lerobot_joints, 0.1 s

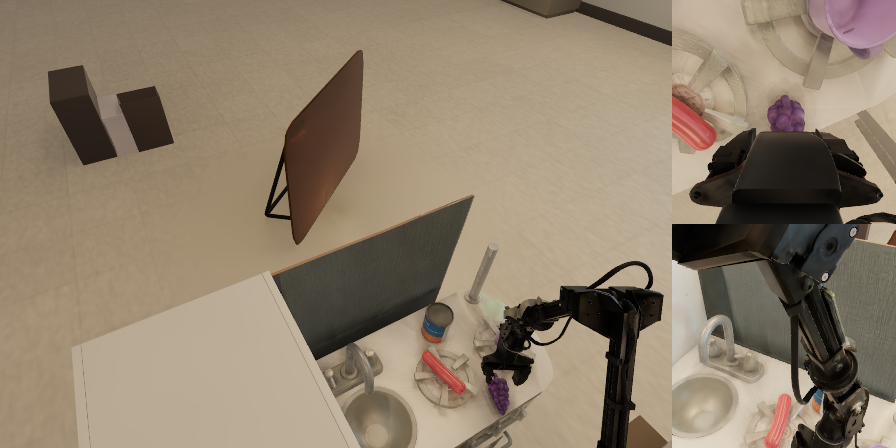R joints -28 37 28 3 39 0, 230 -118 61, -21 12 -97, -50 -87 0, 50. Camera 49 362 891, 63 -32 -71, -45 -89 0
{"j1.pos": -27.6, "j2.pos": 37.3, "j3.pos": 27.9, "j4.pos": 2.7, "j5.pos": 38.9, "j6.pos": 0.1, "grip.pos": 100}

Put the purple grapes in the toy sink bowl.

{"j1.pos": -27.8, "j2.pos": 42.4, "j3.pos": 27.5, "j4.pos": 3.5, "j5.pos": 34.7, "j6.pos": -0.5, "grip.pos": 100}
